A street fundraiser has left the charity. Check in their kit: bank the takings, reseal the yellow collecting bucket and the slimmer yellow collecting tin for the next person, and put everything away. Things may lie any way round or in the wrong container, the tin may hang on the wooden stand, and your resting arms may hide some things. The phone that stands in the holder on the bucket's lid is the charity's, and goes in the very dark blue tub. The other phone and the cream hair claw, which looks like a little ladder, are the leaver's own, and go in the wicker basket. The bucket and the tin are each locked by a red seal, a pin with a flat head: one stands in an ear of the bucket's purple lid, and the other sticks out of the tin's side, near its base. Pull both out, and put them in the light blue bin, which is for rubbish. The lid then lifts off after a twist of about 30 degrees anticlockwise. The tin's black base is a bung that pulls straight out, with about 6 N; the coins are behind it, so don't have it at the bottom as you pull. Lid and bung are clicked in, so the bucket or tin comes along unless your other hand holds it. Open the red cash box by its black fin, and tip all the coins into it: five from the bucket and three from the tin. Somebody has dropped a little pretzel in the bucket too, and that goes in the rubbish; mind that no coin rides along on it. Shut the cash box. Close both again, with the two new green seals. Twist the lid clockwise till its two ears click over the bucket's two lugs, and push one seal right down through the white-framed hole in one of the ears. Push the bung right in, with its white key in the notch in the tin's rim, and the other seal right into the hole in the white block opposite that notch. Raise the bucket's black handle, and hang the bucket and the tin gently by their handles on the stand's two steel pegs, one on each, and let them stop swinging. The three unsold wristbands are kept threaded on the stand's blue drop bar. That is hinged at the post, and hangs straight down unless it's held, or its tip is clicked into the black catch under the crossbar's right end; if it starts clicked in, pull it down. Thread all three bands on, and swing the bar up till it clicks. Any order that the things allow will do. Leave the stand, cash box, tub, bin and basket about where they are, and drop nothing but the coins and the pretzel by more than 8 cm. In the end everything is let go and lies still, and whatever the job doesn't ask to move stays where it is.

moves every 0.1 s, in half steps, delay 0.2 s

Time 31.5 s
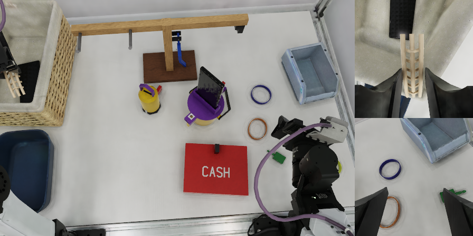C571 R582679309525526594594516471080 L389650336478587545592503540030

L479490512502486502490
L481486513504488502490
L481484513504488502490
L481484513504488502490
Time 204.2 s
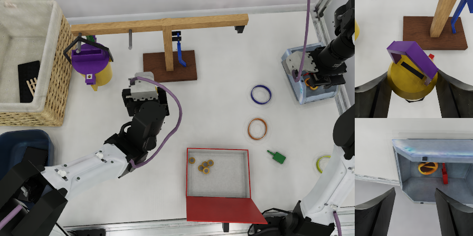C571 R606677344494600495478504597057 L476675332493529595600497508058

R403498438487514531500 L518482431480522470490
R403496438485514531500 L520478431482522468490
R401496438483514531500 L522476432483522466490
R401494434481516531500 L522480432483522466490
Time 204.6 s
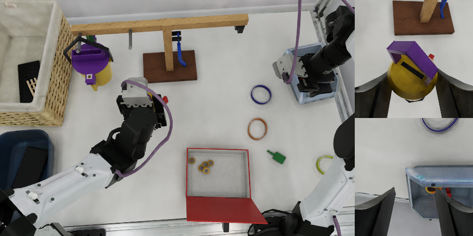C571 R592676336479597492482505598057 L478673323507539592599485498058

R401494432477516530500 L521482434483522466490
R399494428476516528500 L519486433483522466490
R400492426472516528500 L517488435483520466490
R400492422470516528500 L517488435483520466490
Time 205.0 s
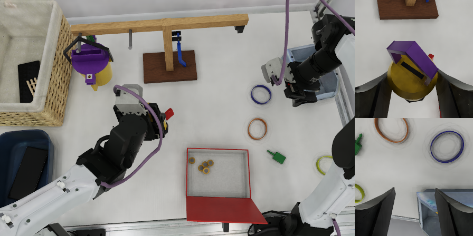C571 R580676329467593487486509599057 L480672314522545586596472490058

R402490422468516527475 L517488437483520466490
R402492418466516527475 L517488437483520466490
R404490418466516525482 L519490437483520466490
R404490418464516525500 L519492435483522465490
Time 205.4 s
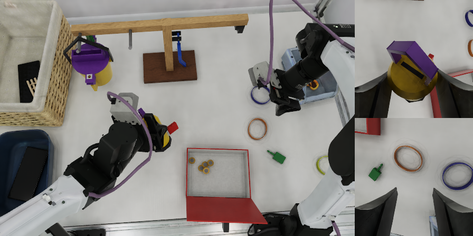C571 R567676321456587479490519598042 L482673305535549579590460484058

R404486420462516523500 L521494434483522465490
R408486424462516523500 L521494435485522465490
R406488422460516521500 L525492438485522463490
R406486418458516519500 L527488440487524461490
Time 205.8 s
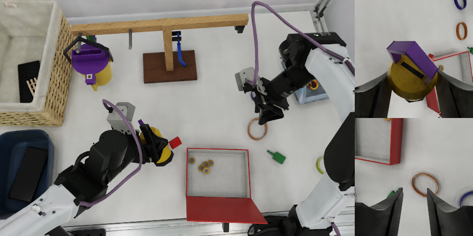C571 R555676312447579470492531595032 L483676297548552570584449481058

R412484423460514519500 L529484444489522459490
R410484427461514517500 L531484442489524457490
R411484431461514517500 L533484440489524457490
R415486433461514515500 L531482444489524457490
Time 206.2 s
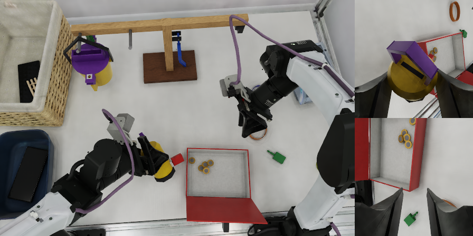C571 R543676303440569459493546588032 L485681288560554560576438480058

R413486433459514515500 L527472462495518465490
R417488435459514513500 L524466482500512472490
R423490438459514511500 L519464493504506478490
R442492451467512509500 L514470495503504482490
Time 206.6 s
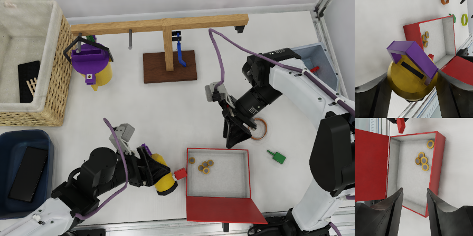C571 R532675294436559452493559581032 L487683280570550551566428479058

R449494458469512508500 L510478495503504486490
R457496464471510508500 L508482495501504488490
R457496464471508506500 L506482495503504490490
R461498465473506506500 L504486498503502492490
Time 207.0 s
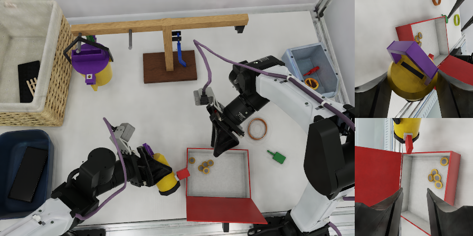C571 R524674289432551448494567574032 L488681280573546550562425477058

R467502467474506504500 L502490498
R473504468476506502500 L500492500
R474506470476506502500 L500494502
R474506470478504502500 L500496502
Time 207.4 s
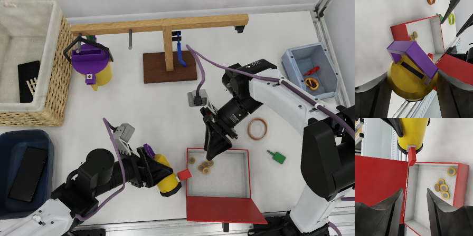C571 R520673287430547446494571570032 L489680280576543549559423477058

R474504472478504502500
R478506474480504502500
R484506477482504503500
R490506479484504503500
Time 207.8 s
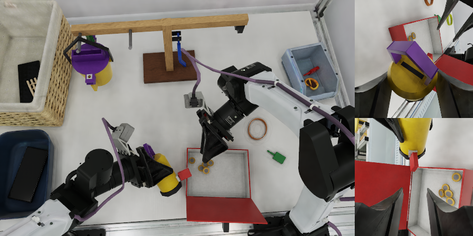C571 R517673285430545445494574567032 L489679280576542550558423476058

R491506481486502501500
R491506481486502501500
R491506481486502501500
R493506483488502501500
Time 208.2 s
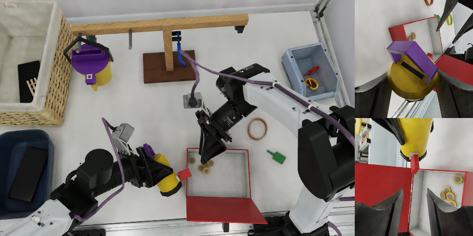C571 R516673284429543444495576565032 L489679280576542550558423476058

R497504490492500501500
R498500498
hold
hold
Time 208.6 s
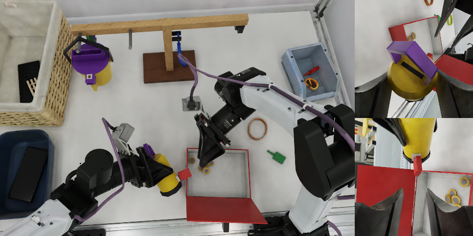C571 R515674282428540442495579561032 L489679280576542550558423476058

hold
hold
hold
hold
hold
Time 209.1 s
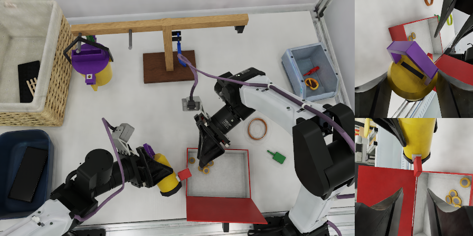C571 R515674282428539442495580560032 L489679280576542550558423476058

hold
hold
hold
hold
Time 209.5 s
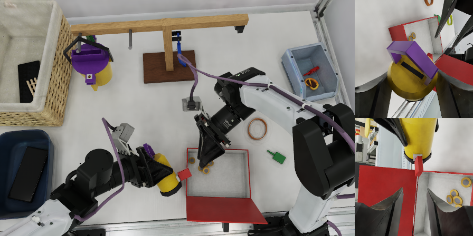C571 R515674282428539442495580560032 L489679280576542550558423476058

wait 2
R496506500488502497500
R494512500476504496500
R488518495464506495500
R485518491458508495500
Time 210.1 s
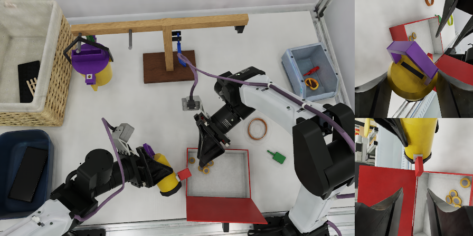C571 R515674282428538442495580559032 L489680280576542550559423476058

R474514480466506497500
R464506473476506500500
R460502469482504501500
R468504475486504501500
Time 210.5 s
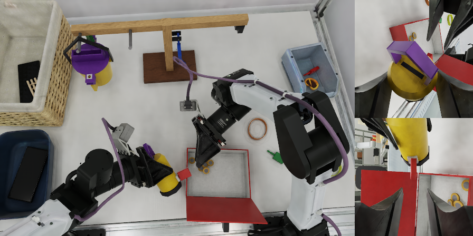C571 R513678282428531438498588547032 L489680280576542550559423476058

R476506480490506499500
R479506484492506499500
R481506482494506500500
R481502482
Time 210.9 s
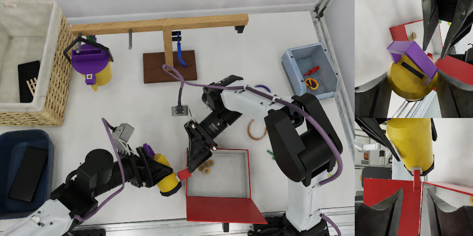C571 R508679278428527436498591541032 L489680280576542550559423476058

R483498485
R483494487
R485490491
R487488491
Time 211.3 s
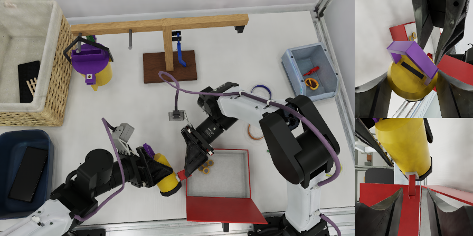C571 R506682275428527436500592539032 L489680280576542550559423476058

R489488491
R493488491
R495486494
R496484494
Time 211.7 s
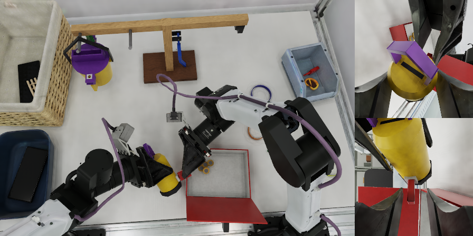C571 R504682275428527436500592539032 L489680280576542550559423476058

R496484494
R498484494
R498486496
R498490498
